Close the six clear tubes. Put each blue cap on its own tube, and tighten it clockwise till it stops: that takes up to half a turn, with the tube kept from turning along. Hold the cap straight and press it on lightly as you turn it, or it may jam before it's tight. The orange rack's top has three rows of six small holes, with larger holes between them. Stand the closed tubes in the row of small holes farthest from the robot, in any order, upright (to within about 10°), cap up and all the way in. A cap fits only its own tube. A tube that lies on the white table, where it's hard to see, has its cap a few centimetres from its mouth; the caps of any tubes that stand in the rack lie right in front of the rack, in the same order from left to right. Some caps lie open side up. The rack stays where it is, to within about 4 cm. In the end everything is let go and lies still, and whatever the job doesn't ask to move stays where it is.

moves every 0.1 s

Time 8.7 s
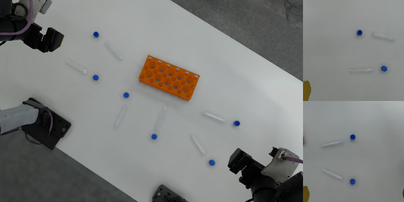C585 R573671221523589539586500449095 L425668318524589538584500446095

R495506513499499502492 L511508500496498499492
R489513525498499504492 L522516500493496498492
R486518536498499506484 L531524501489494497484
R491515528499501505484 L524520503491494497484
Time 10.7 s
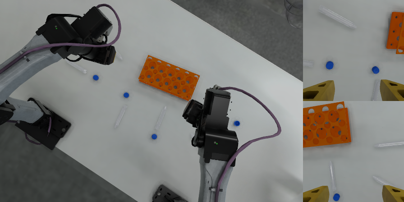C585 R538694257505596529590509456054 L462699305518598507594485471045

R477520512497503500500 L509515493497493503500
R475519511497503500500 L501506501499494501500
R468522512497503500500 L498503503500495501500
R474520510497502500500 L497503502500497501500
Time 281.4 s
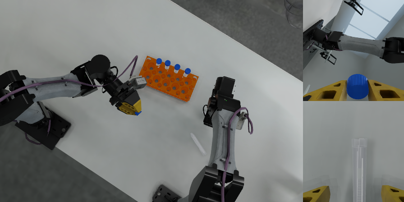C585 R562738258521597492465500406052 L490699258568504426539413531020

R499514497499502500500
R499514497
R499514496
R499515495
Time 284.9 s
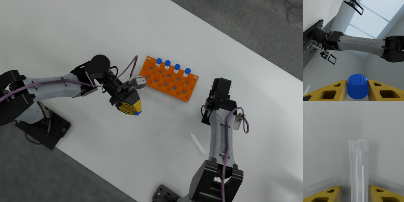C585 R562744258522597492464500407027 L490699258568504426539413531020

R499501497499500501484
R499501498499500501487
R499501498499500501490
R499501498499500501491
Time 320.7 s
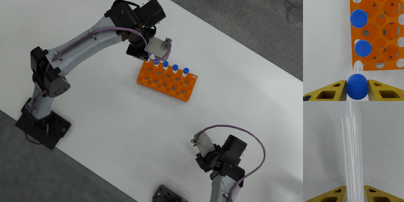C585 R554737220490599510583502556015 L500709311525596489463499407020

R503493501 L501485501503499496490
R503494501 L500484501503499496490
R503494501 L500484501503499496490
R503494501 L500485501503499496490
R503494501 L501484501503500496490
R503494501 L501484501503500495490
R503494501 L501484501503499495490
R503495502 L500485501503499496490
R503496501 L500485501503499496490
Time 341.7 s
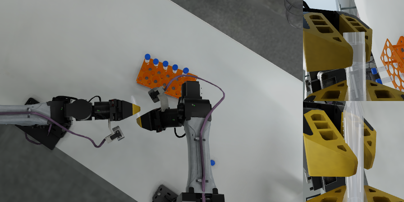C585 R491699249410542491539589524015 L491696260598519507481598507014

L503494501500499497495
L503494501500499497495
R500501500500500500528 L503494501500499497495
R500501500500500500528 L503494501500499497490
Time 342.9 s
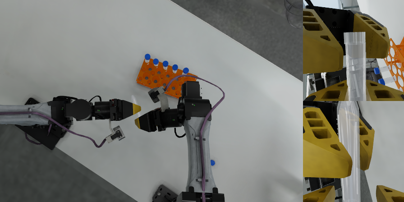C585 R492699249409542491539589524041 L492695260598517508483598507013

R536496497506498495500 L508507498499503507490
R541499493512496491500 L516515495499506514490
R538510485515492486511 L519524493498509521490
R537517481518490482511 L516533490497512525490
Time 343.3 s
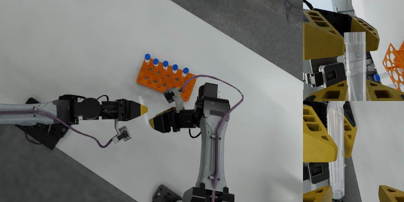C585 R504701249412547495544584531049 L498695259597525503475597507013

R538521478520489479506 L509541490495513528490
R540520477522488477500 L505543489494513529490
R530511485519490481500 L498536490495510523490
R531511486518489481500 L495533489494511523490
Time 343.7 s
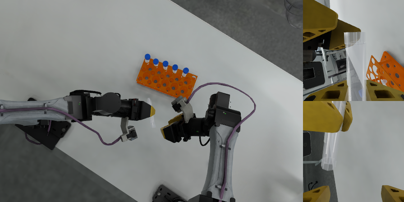C585 R515708244421561497553571547052 L503702258589545493456589506013

R533515485517489479500 L493532489493511524490
R529513486514491482500 L494527492493509520490
R533513484515490481500 L491526490492509521490
R535514484515489479500 L488528489490510523490
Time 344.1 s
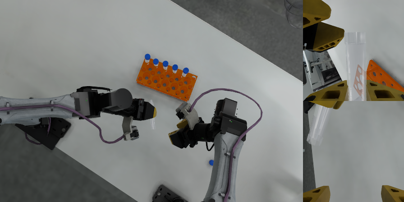C585 R523713241430572499558557558052 L504706257580558485442582505013

R531511485512490481500 L489524490491509520490
R533512484512489480500 L487523490490509520490
R536513482512488478500 L483523488488510522490
R532511483510490481500 L484520488489509520490
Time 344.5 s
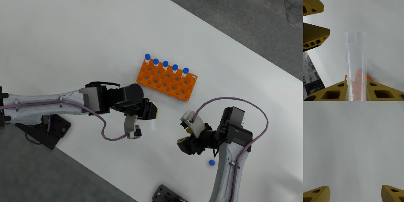C585 R531718237440580501560544567052 L505709256571566476432574503013

R535511481510489479500 L483518488488508520490
R538511481510487477500 L479518486486508522490
R534510481508489479500 L480516488487507520490
R536509480506488478500 L479514488485507521490
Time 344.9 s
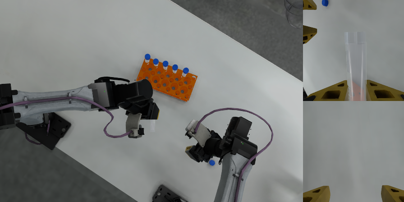C585 R541723230455589503560527575052 L505711254558574466422562501013

R538510478505487477500 L476512487484507522490
R535509479504488479500 L478510487485507520490
R537509475503488478500 L477508486483506520490
R538508474502487476500 L474506485482506522490
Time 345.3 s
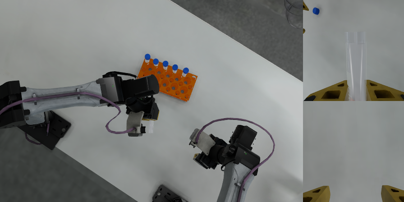C585 R549726225468595503556517581052 L504712253548577457415553499013

R535506476501488478500 L476504486483505520490
R535506475500488478500 L476501486482505520490
R533506476499489479500 L474500486481504520490
R532506475498490481500 L476498486481503520490
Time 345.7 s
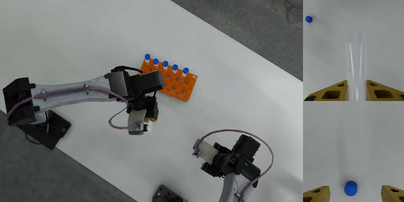C585 R558730217485599501550507587052 L502711252536576446408540495013

R525501483498492485500 L477500488484502517490
R521503488499493487500 L477498488484502516490
R517505490499494488500 L478496488483502516490
R515506489498495489500 L481494489483501516490
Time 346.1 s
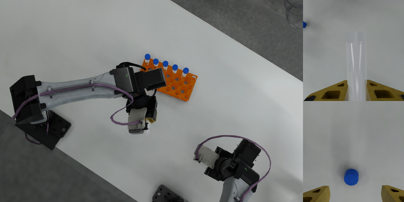C585 R562733213493600498545504589052 L501710251529574439405531493013

R515504491499496490500 L481494489484501515490
R514501494500497491500 L481496489486501514490
R512498495500499493500 L481495490485501514490
R509495496500499493500 L483493491484500515490
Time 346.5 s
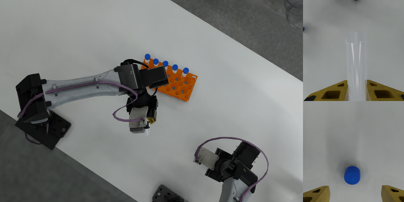C585 R564735212497600498543503590052 L500708250524571434403524491013

R508494497500499494500 L483491491483500515490
R507494496499499495500 L483490491483499516490
R506494496499499495500 L483491490484500514490
R506494496499500495500 L483493490487500512490
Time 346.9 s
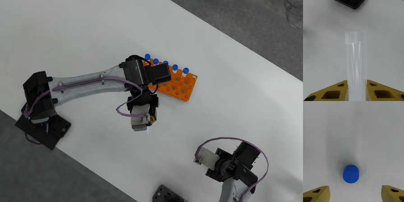C585 R564735212497600498543503590052 L500706250520567428402517489013

R506494496499500495500 L484496491489500510490
R506494496499500495500 L485497492490500509490
R506494496499500495500 L487497493491500508490
R506494497499500495500 L487498494492499508490
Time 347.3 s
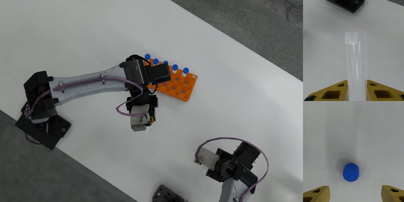C585 R565735212499600498543502590052 L499706249518566427402515489013

R505495497500500496500 L488498494492499508490
R503497498 L488498494492499508490
R502498498 L488498494492499508490
R502498498 L488498494492499508490
R502499498 L488498494492499508490
R501499498 L488498494492499508490
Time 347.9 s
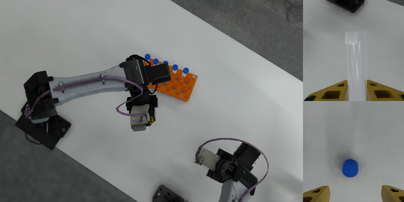C585 R565734212501600498543501590052 L499706249518566427402515489013

R501499498 L488498494492499508490
R501499498 L489499495493500507490
R502499498 L491501496495500506490
R501499498 L493502497497500505490
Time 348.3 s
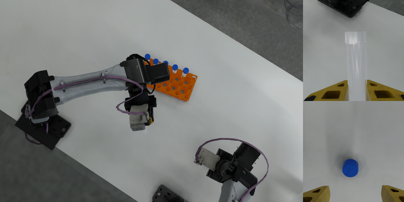C585 R566734212501600498543501590052 L497705248516563424401510487013

R501499498 L495501498498500503490
R501499499 L495501498498500503490
R501499499 L495501498
R501499499 L496502499
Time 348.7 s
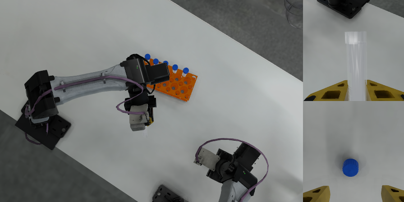C585 R566734212502600498543501590052 L497705248516562423401510487013

R501499499 L496502499
R501499499 L496502499
L496502499
L496502499
L496502499
L496502499
L496502499
L497502499
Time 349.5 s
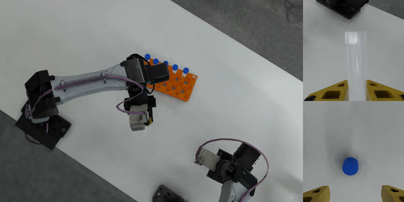C585 R566734211502600498543501590052 L497705248515562423401508487013

L498502499
L498502499
L498502499
L498502499
L498501500
L498502500
L499501500
hold
R498508499
R497514498
R497516498
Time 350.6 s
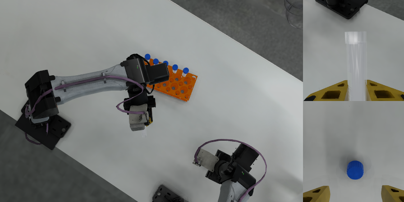C585 R565736210501600497543503590052 L496705248515562423401507487013

R499515501
R502513504
R502513504
R502512504
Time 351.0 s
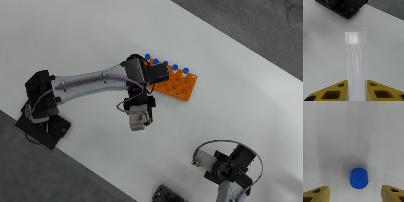C585 R564739209502600498543501590052 L496705248515562423401507487013

R501512504
R501513503
R500514503
R500513503
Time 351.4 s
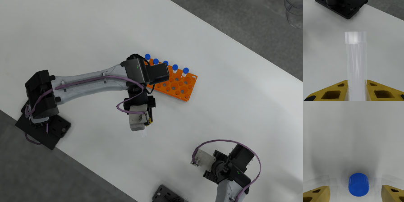C585 R564741209502600498543501590052 L496705248515562423401507487013

R501509503
R501507503
R501505503
R500506502
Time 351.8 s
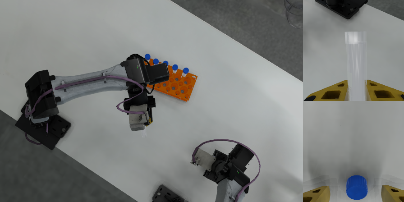C585 R565742210502600499543500590052 L496705248515562423401507487013

R500505501
R499505501
R499505501
R499505501
R499506501
R499506501
R499505501
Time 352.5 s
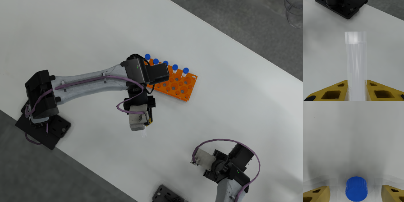C585 R565743210502600498543500590052 L496705248515562423401507487013

R500504501
R500503501
R500503501
R499503501
R499503501
R499503501
R500503501
R500503500
R500503500
R500502501
R500502501
R500502501499500501492
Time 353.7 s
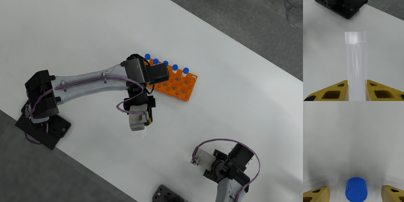C585 R565743210502600498543501590050 L496705248515562423401507487013

R500502501499500501492
R500502501500500500484
R500501501500500500484
R500501501500500500484
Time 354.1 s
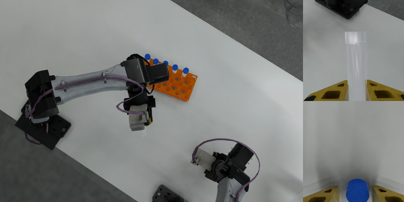C585 R564743210502600498543502590032 L496705248515562423401507487013

R500501501500500500484
R500501501500500500484
R501501501500500500487
R501501501500500500487
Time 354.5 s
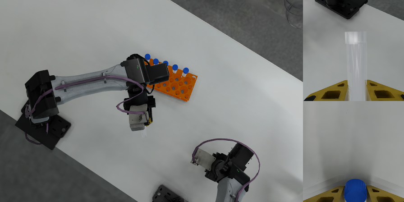C585 R564743210502600498543502590020 L496705248515562423401507487013

R500501501500500500492
R500500501500500500492
R500488503500499499492
R499476505501498498490
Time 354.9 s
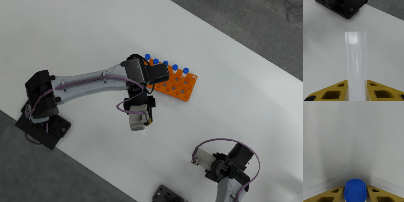C585 R564743210501600497542502591020 L496705248515562423401507487013

R496470511502493495490
R494467518503488492490
R488472522503484490490
R486476523503482489490
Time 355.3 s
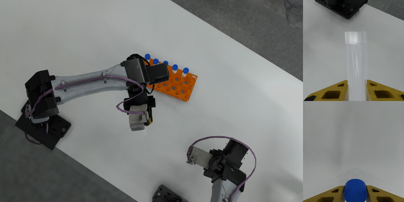C585 R562735215508600500532497595020 L496705248515562423401507487013

R485477524505481488490
R485476526507481487490
R484474528509481486490
R482473529510480486490
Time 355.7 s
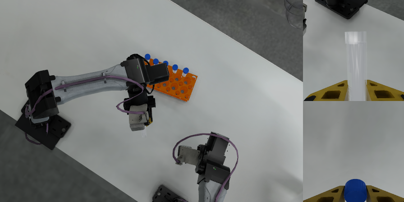C585 R553730223518598508506491599020 L496705248515562423401507487013

R480471530512480486490
R479470530513480487490
R476468530514481487490
R474467528515481488490
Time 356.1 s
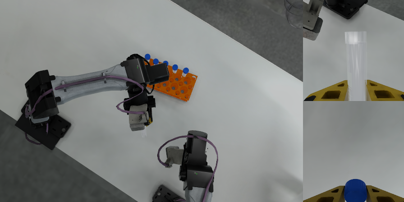C585 R544723229525594521481483597020 L496705248515562423401507487013

R471465527516481489490
R470464525518481490490
R467462523519481491490
R465461522519481492490
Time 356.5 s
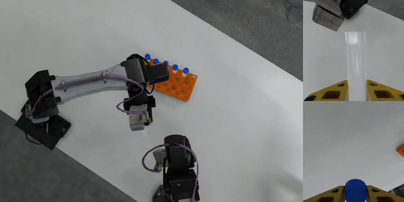C585 R534717233526589536460476589020 L496705248515562423401507487013

R463460518520482493490
R461458516521482494490
R460456512522482496490
R459454510522483498490
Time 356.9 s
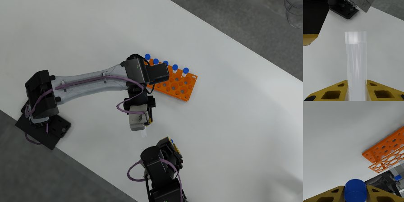C585 R518708235520580556437466570020 L496705248515562423401507487013

R459453506522483500490
R458452503522483501490
R461455501521484503490
R464456500521486504490
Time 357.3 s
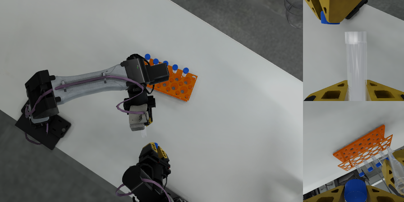C585 R506700233508572569425459551020 L496705248515562423401507487013

R474465506517491504490
R482473510514495505490
R489480514511498505490
R491483513509499504490
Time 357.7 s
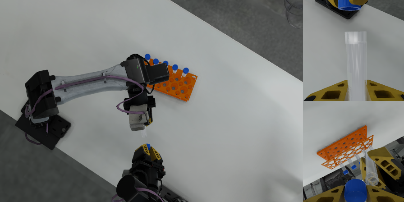C585 R500695233499565576421453540020 L496705248515562423401507487013

R493486510508500504490
R495488508507500503490
R496489507506501503490
R497490507505501503490
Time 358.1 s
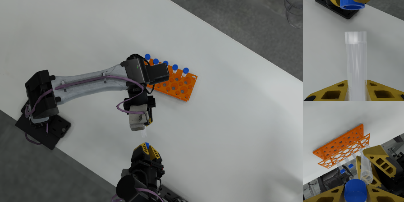C585 R499694234498563577421452538020 L496705248515562423401507487013

R497490507505501503490
R497490507505501503490
R497490506505501503490
R497490506505501503490
R497490506505501503490
R497490506505501503490
R497490506505501503490
R497491506505501503490
R498493504504500502490
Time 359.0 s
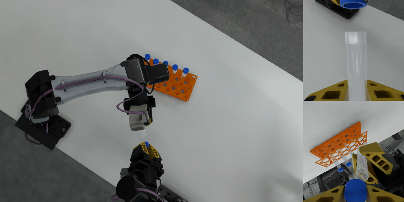C585 R498692235498561579422449537020 L496705248515562423401507487013

R498495503
R499497501
R500498501
hold
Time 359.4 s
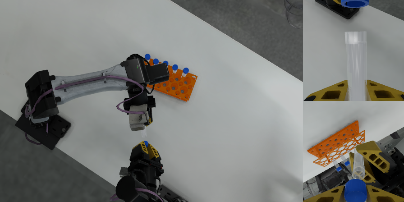C585 R498692235497560580422449536020 L496705248515562423401507487013

hold
R500500503
R500502505
R500503506501499501490
R499505507
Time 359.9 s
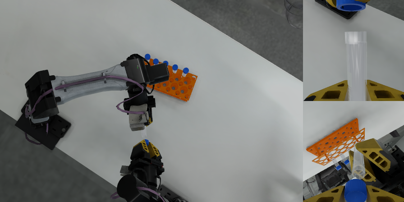C585 R499692237498559581422448536020 L496705248515562423401507487013

R497505508500497502490
R495504507500497502490
R495504505500497502490
R494503502499497501490
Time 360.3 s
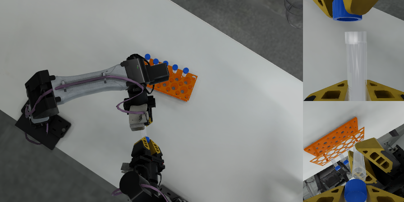C585 R499692238497558581422447535020 L496705248515562423401507487013

R495503501499497501490
R496502500
R496502500
R496502500
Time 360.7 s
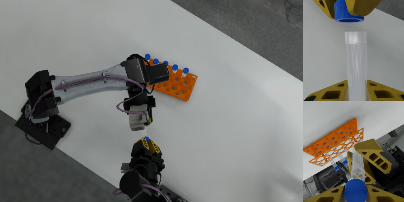C585 R498692239497558581422448534020 L496705248515562423401507487013

R497502500
R497502500
R497502500
R497502500
R497502500
R497502500
R498502500
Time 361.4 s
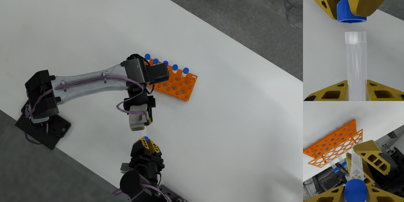C585 R498693239495558581422447534020 L496705248515562423401507487013

R498502500
hold
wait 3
R499503502500501501490
R499504504
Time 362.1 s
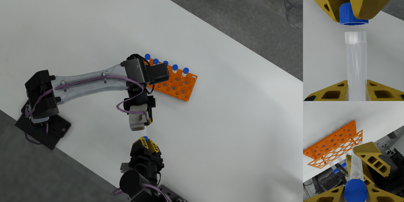C585 R498693239495559581422447534020 L496705248515562423401507487013

R499505505
R500504506501501502490
R500504507501501503490
R500505507
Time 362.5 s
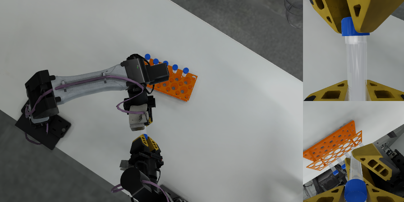C585 R497695241494558581424445534020 L496705248515562423401507487013

R500506508500502502490 L500498498499500499490
R500506508 L500496496497501499490
R500505506498510513490 L500495495
R500504503497518525490 L501494494498501499490
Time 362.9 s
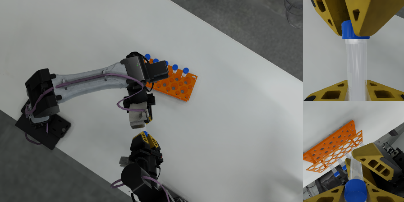C585 R498696243495558581428441537020 L496706250515562423401507486013

R500503501496526536490 L501493493498501499490
R500502501496530541490 L500492492498501498490
R500502501496532544490 L500492492498501498490
R500501501496532545490 L501492492498501498490
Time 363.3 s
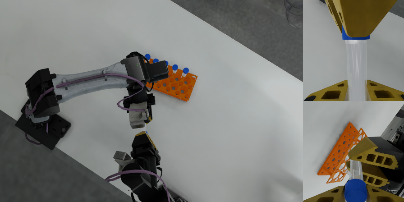C585 R498697242495559581466423554020 L496707250515562423401506486013

R500501501496533546490 L501492492498501498490
R500500501496533547490 L501492493498501498490
R500500501496533547490 L501492494498501498490
R500500501496533547490 L501492494
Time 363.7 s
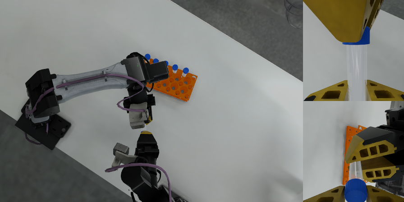C585 R499698241495560580517422560020 L496706249515561422401507486013

R500500501496534547490 L500493494
R500499501496534547490 L500493494
R500499501496534547490 L500493495
R500499501496534547490 L500493494
